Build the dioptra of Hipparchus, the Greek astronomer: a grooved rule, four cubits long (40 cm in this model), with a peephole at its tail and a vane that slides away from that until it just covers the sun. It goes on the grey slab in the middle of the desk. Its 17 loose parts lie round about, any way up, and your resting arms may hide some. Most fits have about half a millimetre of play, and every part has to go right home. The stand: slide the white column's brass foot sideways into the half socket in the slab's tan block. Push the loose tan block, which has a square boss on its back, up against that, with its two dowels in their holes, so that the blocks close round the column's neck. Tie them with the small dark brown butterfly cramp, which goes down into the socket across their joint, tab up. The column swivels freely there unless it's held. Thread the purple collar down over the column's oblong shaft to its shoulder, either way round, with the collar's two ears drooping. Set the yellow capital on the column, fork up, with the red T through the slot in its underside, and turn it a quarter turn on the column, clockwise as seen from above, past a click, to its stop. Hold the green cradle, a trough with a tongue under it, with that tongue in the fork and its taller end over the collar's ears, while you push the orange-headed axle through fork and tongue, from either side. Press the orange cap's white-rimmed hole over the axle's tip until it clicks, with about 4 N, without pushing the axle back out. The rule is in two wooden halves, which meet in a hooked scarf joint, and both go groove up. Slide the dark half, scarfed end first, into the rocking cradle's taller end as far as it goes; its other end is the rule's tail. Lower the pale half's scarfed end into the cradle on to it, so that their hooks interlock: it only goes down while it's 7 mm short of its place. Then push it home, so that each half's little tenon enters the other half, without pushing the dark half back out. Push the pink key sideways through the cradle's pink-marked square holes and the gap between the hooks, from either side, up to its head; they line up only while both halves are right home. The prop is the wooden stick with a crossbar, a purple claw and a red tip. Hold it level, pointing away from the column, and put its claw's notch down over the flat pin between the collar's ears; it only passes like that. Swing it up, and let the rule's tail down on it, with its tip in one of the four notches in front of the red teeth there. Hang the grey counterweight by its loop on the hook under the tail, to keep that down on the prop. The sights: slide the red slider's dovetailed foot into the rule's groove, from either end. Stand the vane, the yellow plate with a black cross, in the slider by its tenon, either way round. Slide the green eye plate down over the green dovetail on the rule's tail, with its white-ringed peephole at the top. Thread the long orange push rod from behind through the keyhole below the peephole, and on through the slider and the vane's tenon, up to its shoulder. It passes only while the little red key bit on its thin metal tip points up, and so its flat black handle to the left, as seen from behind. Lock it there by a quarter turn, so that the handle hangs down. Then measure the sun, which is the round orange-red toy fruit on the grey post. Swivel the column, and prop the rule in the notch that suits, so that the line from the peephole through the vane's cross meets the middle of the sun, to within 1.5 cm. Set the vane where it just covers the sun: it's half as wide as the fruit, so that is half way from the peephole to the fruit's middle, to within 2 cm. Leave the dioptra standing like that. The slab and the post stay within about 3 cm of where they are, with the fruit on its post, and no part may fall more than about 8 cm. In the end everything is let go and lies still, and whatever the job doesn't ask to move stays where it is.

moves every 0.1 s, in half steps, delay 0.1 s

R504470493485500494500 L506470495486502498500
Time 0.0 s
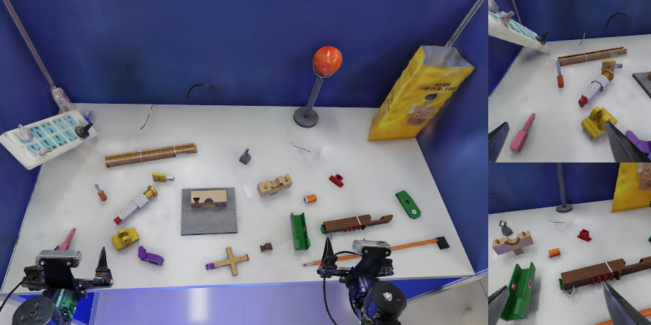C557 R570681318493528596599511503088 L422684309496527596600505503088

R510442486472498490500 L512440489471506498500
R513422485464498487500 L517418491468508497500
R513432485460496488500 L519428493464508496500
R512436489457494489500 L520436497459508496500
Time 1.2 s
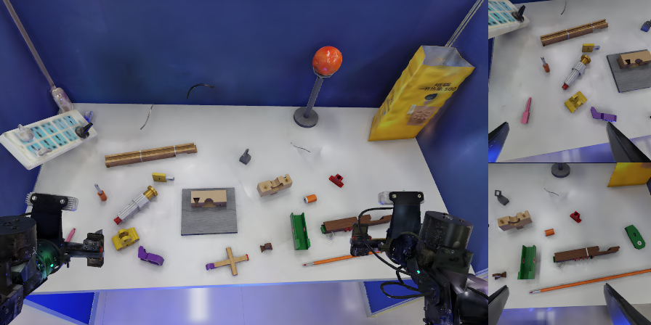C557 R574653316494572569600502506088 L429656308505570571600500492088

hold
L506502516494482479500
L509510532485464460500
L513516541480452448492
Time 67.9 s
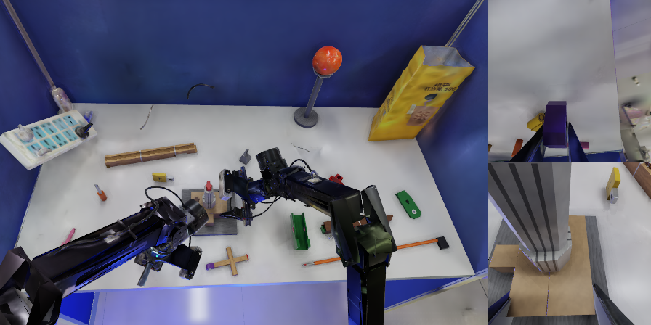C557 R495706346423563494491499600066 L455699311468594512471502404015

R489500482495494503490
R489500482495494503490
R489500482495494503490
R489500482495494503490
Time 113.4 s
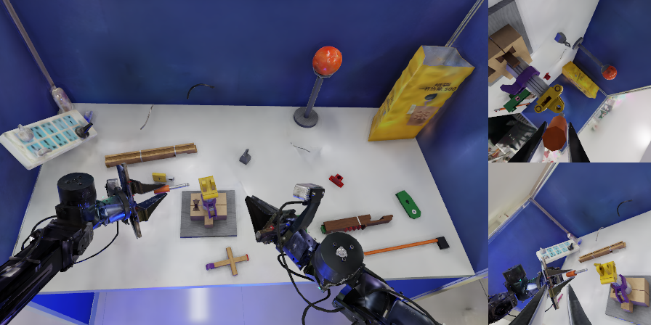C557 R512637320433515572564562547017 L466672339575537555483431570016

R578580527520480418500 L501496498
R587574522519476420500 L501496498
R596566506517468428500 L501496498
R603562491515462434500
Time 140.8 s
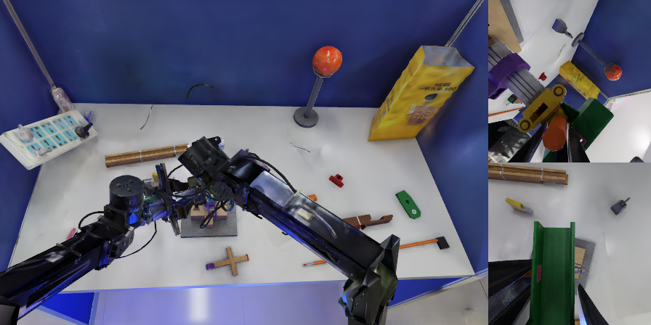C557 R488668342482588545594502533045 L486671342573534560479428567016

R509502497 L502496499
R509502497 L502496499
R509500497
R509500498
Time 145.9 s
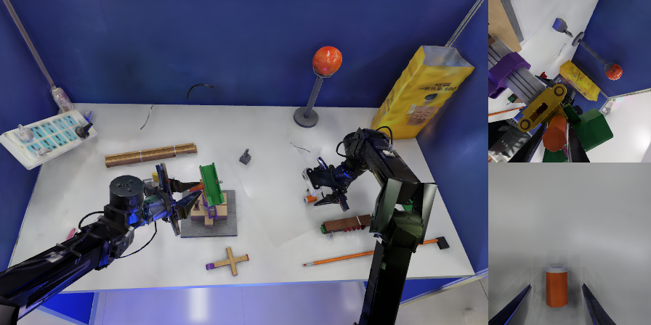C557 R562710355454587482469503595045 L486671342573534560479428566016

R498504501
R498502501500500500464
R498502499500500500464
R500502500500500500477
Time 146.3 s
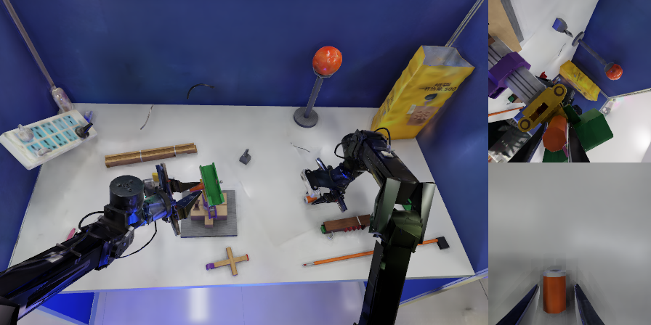C557 R562711355454587483469502595019 L486671342573534560479428566016

R500502500500500500491
R500502500500500500491
R500502500500500500491
R500470500
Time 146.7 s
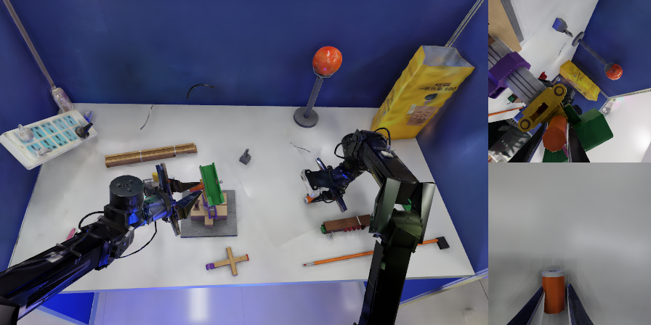C557 R561711355454587483469502595019 L486671342573534560479428566016

R500438500
R499444498
R500474494
R500500494
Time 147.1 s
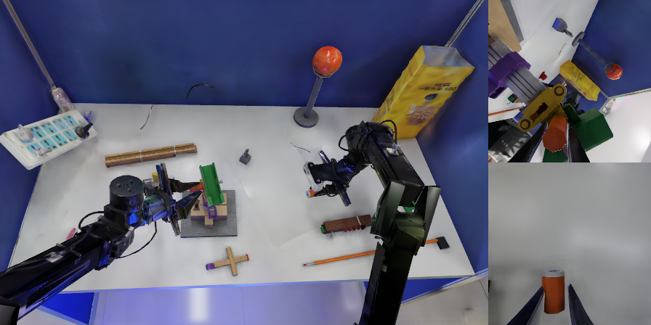C557 R561702355454587484469501595019 L486671342573534560479428566016

R499502496
R499502496
R499502496
hold
hold
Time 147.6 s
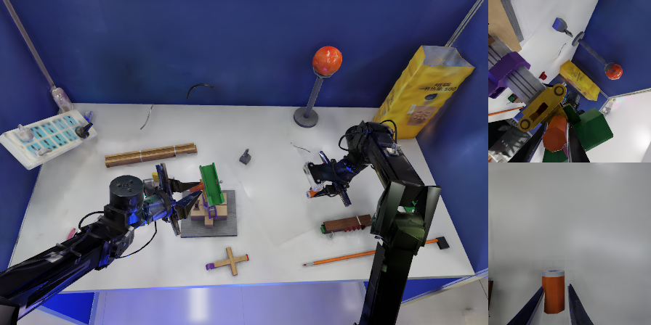C557 R561702355454587484469502595019 L486671342573534559479428566016

hold
hold
R459490513518498497490
R415478525536498492490
R387458537550498492490
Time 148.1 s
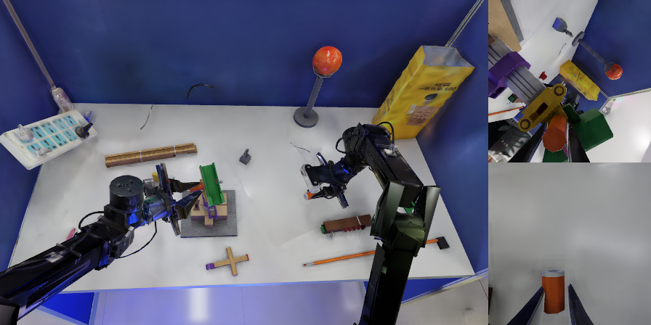C557 R554702355456589488468496595019 L486671342573534559479428566016

R389450538555502497490
R400448529551504503490
R402440521550504507490
R399432510550504515490
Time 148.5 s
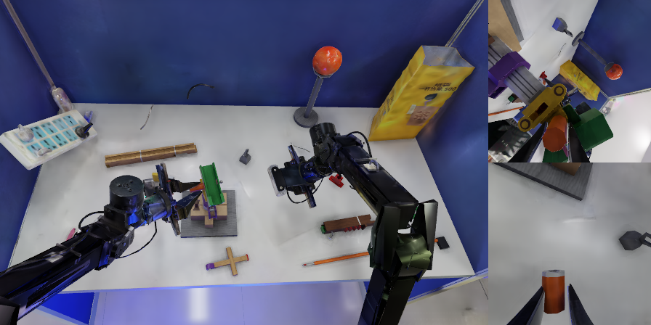C557 R533694357455588514467469589019 L486671342573534559479428566016

R399428502549504519490
R406422493545504524490
R408416485544504528490
R420420481538504528490
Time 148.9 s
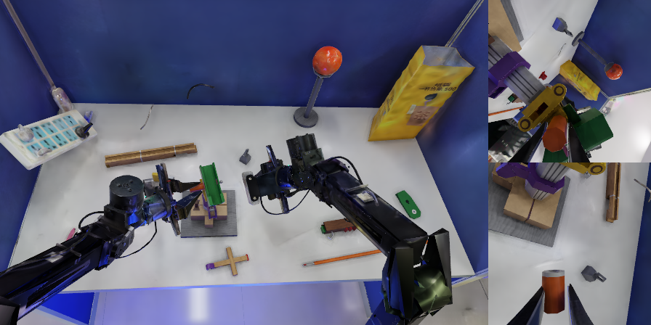C557 R514683352444576534472444578019 L486671342573534559479428566016

R427424478534504527490
R443446489524504518490
R451464498516504511490
R475480507509504505490
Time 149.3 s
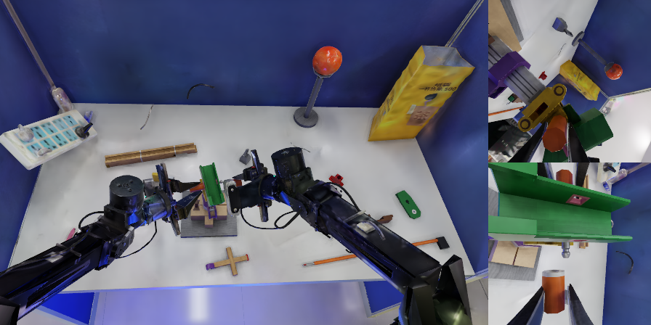C557 R502675347437565543478432570019 L486671342573534559479428566016

R490486512507504504490
R498486514507504504490
R498486514508504502490
R499486512506502502490
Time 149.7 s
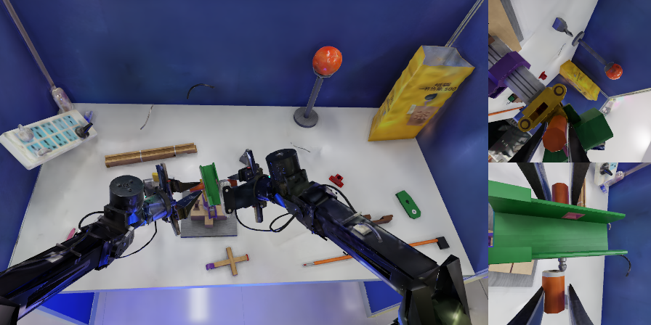C557 R501675347437564543479432571019 L486671342573534559479428566016

R499486512506502502490
R497488510506502502490
R500494508
R499496504
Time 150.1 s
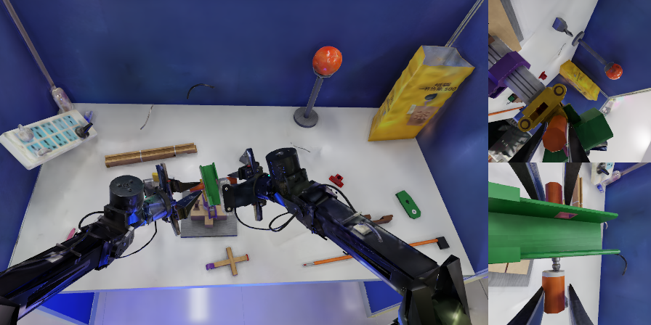C557 R501674348437563546480430569019 L486671342573534559479428566016

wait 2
R500498500
R502498499
R495498496
R489500495
R485498495
R487498496499498502490
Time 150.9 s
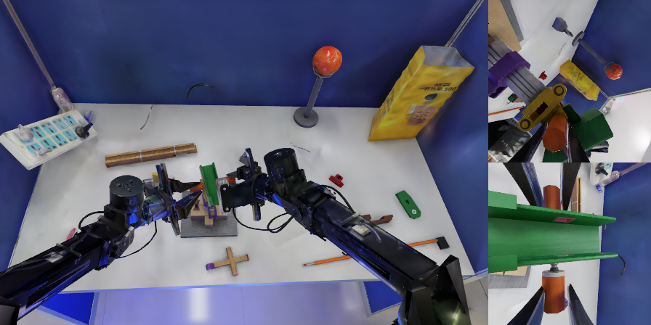C557 R500674348437563546481430569019 L486671342573534559479428566016

R483498493
R484496491501496504490
R488498492
R489496495
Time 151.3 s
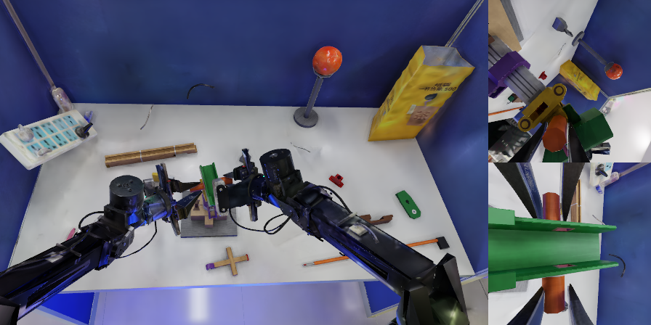C557 R498674347437562546481430569019 L486671342573534559479428566016

R490496493
R492496493
R492496493
R492496493
R492496493
R492496493
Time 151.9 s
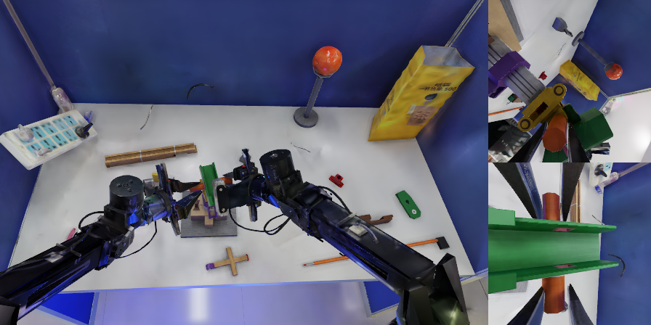C557 R498674347437562546481430569019 L486671342573534559479428566016

R491496495
R492496493
R493498496
R495498496
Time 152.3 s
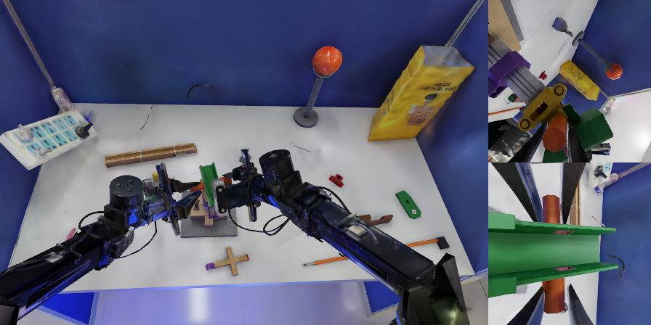C557 R497674347436562546481430568019 L486671342573534559479428566016

R495498496
R495498496
R495498496
R497498497
R497498497
R497498497
R497498497
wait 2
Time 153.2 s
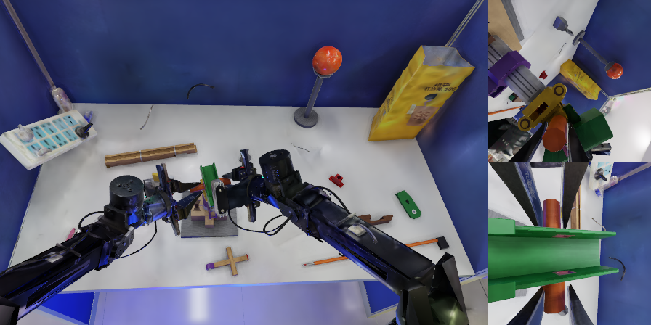C557 R497674347435562545481430569019 L486671342573534559480428567016

hold
R495498496499498502490 L500500500
R492496491501496504490 L502498499501502498490
R487496488500492506490 L505498497
R482494484502490509490 L507496496501504498490
R482494484500490506490 L507496496
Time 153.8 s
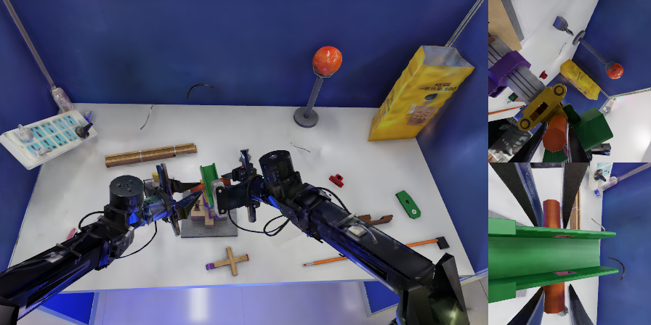C557 R497674347435561546481429568020 L486671342573534559480428567016

R482496484499484512490 L507496496
R481496486494476519490 L507496496
R482494484497484512490 L507496496
R482492484501498498490 L507496496
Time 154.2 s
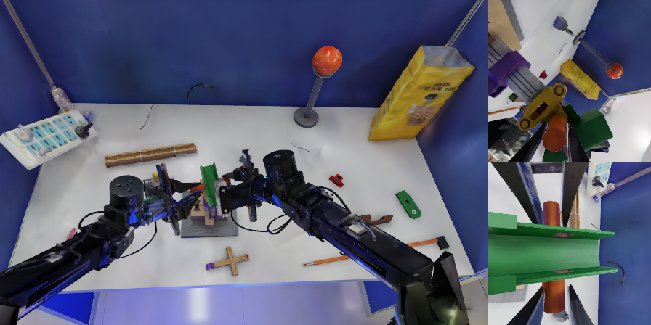C557 R497674347430558542482429568020 L486671342573534559480428567016

R484492483503508488490 L507496496
R484492483504512487490 L507496496
R484494485500498500490 L507496496
R483496487496484513490 L507496496
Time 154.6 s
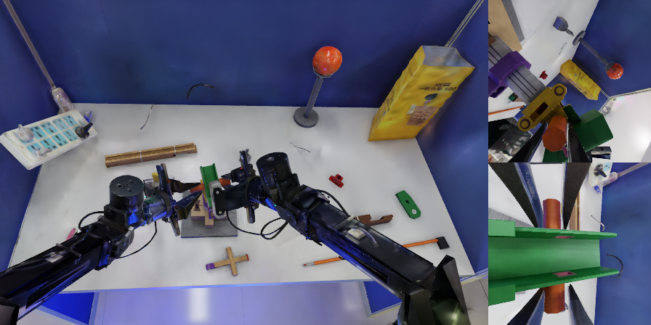C557 R497674346439562549481429567020 L486671342573534559480428567016

R483496487495482515490 L508496494
R481494486497486510490 L507496496
R483494487500490506490 L507496496
R483494487498490506490 L507496496
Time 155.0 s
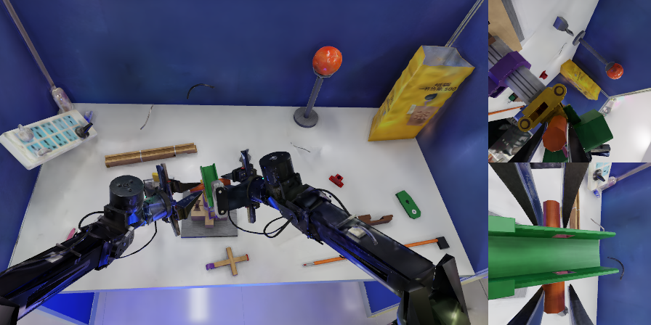C557 R497674346435560546482429568020 L486671342573534559480428567016

R483494487498490506490 L507496496
R483494487498490506490 L507496496
R483494487498490506490 L507496496
R483494487498490506490 L507496496
R483494487498490506490 L507496496
R483494487498490506490 L507496496
R483494487498490506490 L507496496
R483494487498490506490 L507496496
R483494487498490506490 L507496496
R493498494499496502490 L502500499500502500490
R502500501500500500490 L498502501500500500490
R502500501500500500514
R502500501500500500512
R510504507501506496508
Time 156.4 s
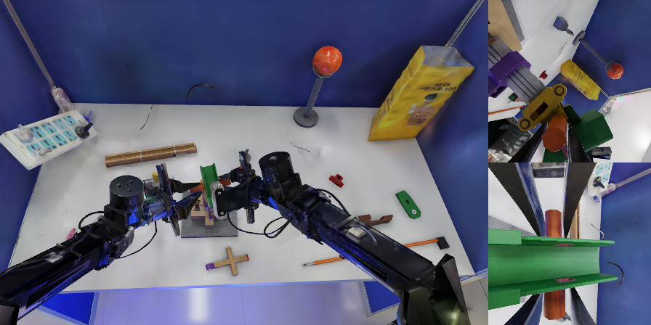C557 R495673344432560542480429568030 L486671342573534559480428567016

R516502515504510495500
R516504515504510495500
R514504515504510495500
R515504513502508494500 L500502500500500500514
R516508511500508494500 L500502500500500500512
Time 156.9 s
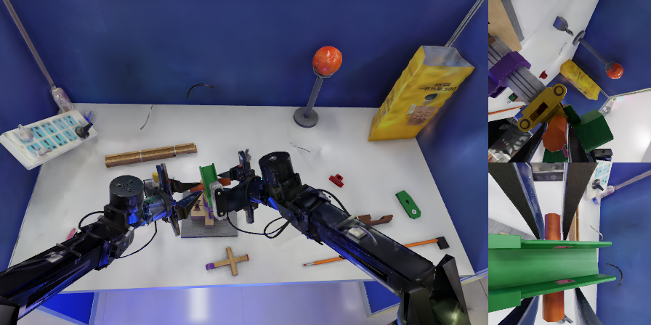C557 R495672345432559544481428567030 L487670341575532558480428566019

R514510508500506494500 L493508504497494503508
R510508503499504496500 L477526514491486508500
R510508503 L477526514491486508500
R508506502 L483520509494488507500
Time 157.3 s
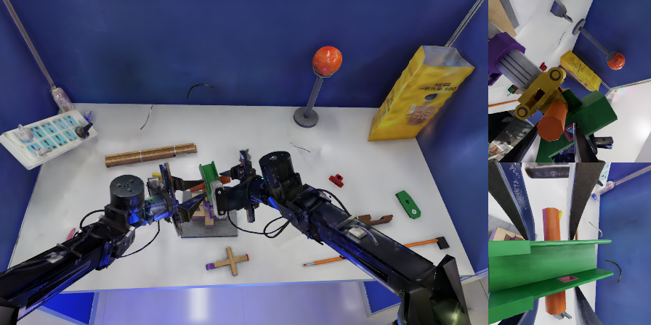C557 R496673346434560546481428567030 L488669341576531557481428566027

R519492491 L488514507496492505500
R531478480 L493510502
R556480487498504493500 L489502495
R573496501493506488500 L481496486
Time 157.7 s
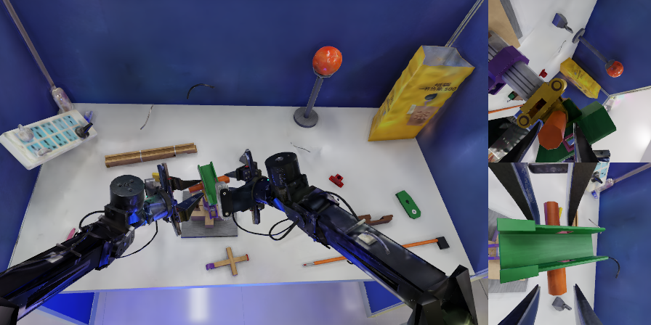C557 R502669344436560547481428567030 L486670341574534559480428567027

R587526524487508480505 L475490480
R591542539486508475505 L476488476
R596554543485508473506 L474488474
R597558537483508474500 L472488473
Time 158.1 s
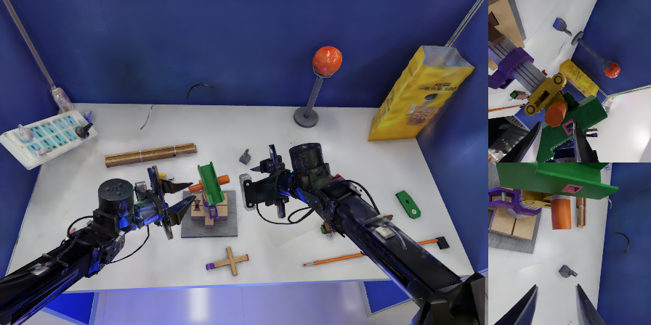C557 R520675351449572546477436574036 L481668338573534560479428566027

R604554531480508475506 L483494480
R607552525478508475500 L495498490
R611550514478508477506 L502502494
R611550506477506479500
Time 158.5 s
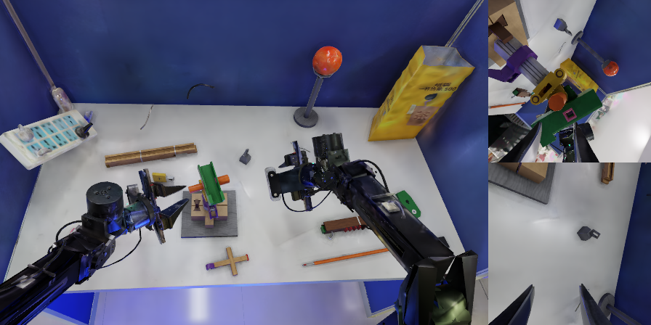C557 R540684357464584540474450582043 L478667336573534559479428567027

R613548498474506482505
R613546492472506483500 L503500497
R612544481470504487506
R612542473470504489500
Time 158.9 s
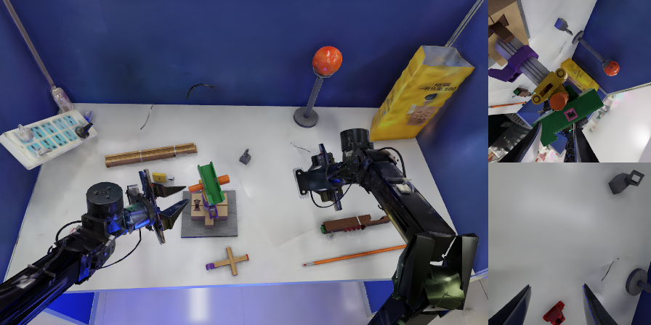C557 R562691357475593528475466590049 L479667336573534559480428567027

R611540464467502492500
R609538457466502494500
R604534445467502499500
R602530436466502502500
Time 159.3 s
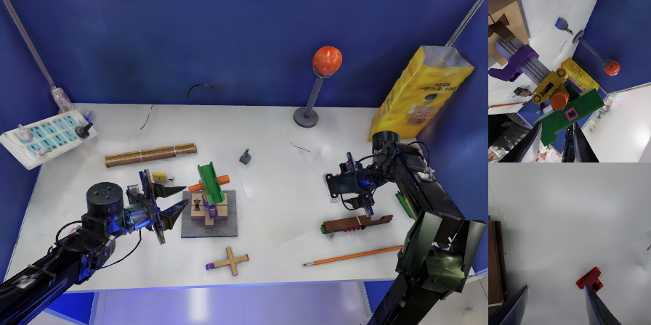C557 R584698351479597511477484596051 L479667336573534559480428567027

R598526429465502506500
R594524423466502511500
R554514445477500508500
R515506471488496505500
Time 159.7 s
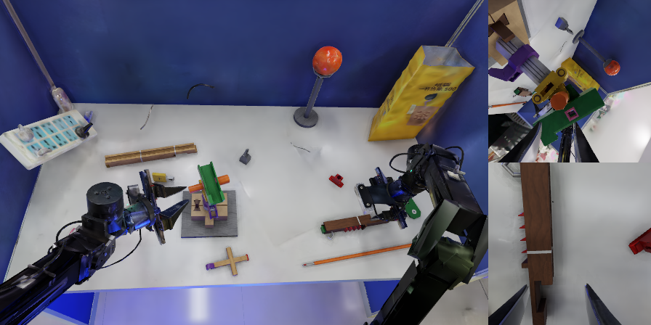C557 R603701341476597496482500598051 L479667336574534559480428567027

R490500491495496503500
R492502493495498503500
R494502492495500503500
R495502490495500503500
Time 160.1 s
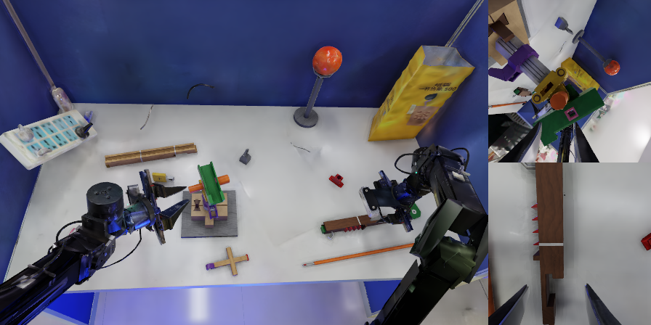C557 R602701340476597494479501598051 L479667336574534559480428567027

R496502493
R497502495
R497502497
hold
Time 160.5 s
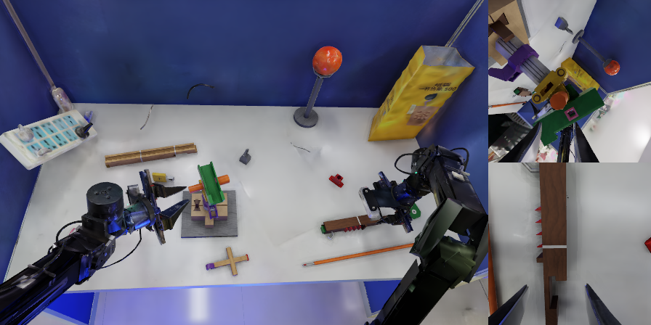C557 R602701340475597493479502598051 L479667336574534559480428567027

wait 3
R496520499
R490538499
R491544502
R492540506
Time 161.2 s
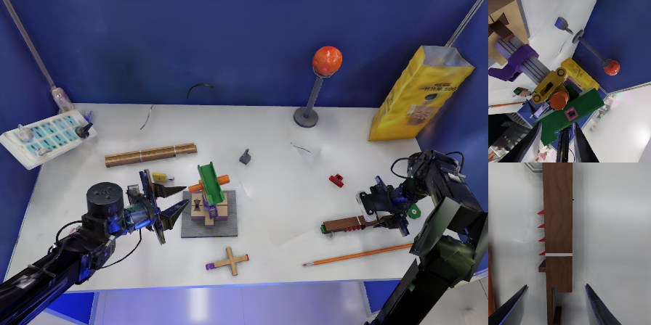C557 R600707338475596491479503598051 L479667336574534559480428567027

R494532507502502501500
R496524507
R496512505
R498504506
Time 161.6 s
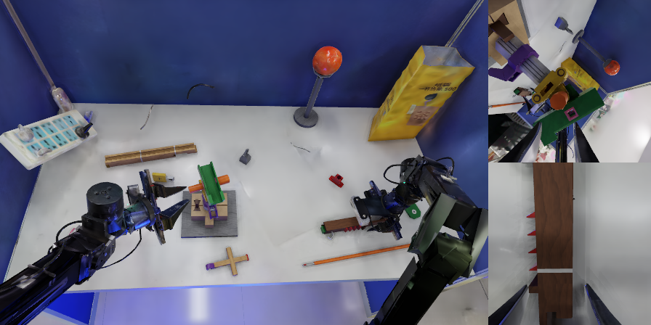C557 R599711338475596491479503598051 L479667336574534559480428567027

R500500506502502501463
R500500506502502501463
R501500504502502499477
R501500504502502499490
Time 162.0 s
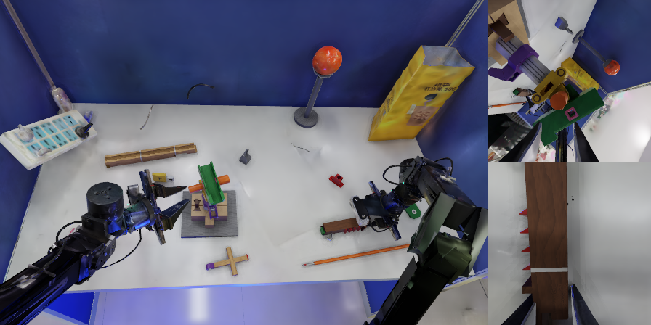C557 R599712338474596492480503598026 L479667336574534559480428567027

R501498504502502499490
R501498502502500499490
R501466502
R501434502
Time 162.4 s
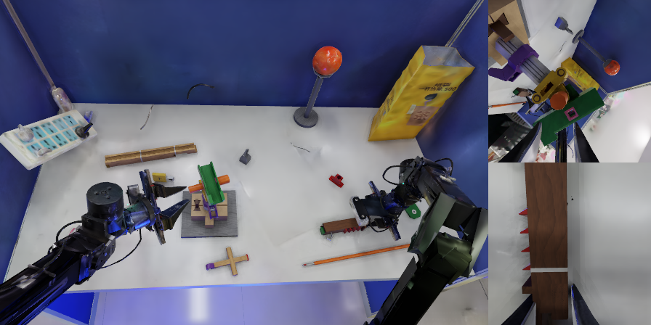C557 R599711339475596493480502598026 L479667336574534559480428567027

R498444499
R496476493
R497498491
R498500493
